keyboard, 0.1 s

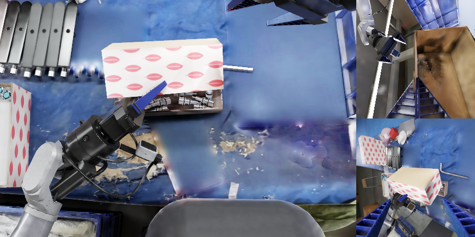R 100 558 283, -64 75 17, 76 64 4, 99. L -56 686 201, 82 -26 51, -3 87 49, 3. Camera 865, -4 98 19, 100 4 0

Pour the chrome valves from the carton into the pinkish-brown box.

L> r1 s2 i1 x3
